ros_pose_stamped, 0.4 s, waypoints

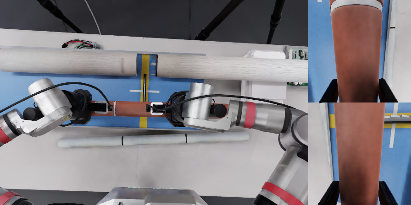R 271 -78 219, -9 15 -98, 100 2 -9, 57. L 264 248 217, -9 -16 -98, -100 -2 9, 57. Camera 309 23 1095, -1 -2 -100, 5 -100 2
right_pose: {position: {x: 0.2714, y: -0.0784, z: 0.2186}, orientation: {x: -0.699, y: -0.710, z: -0.023, w: 0.084}}
right_gripper: {position: 0.0568}
left_pose: {position: {x: 0.2641, y: 0.2480, z: 0.2166}, orientation: {x: 0.715, y: -0.693, z: 0.025, w: 0.088}}
left_gripper: {position: 0.0568}

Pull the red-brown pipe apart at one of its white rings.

right_pose: {position: {x: 0.3113, y: -0.1378, z: 0.2186}, orientation: {x: -0.700, y: -0.709, z: -0.024, w: 0.085}}
right_gripper: {position: 0.0161}
left_pose: {position: {x: 0.3066, y: 0.1877, z: 0.2159}, orientation: {x: 0.712, y: -0.696, z: 0.025, w: 0.088}}
left_gripper: {position: 0.0162}
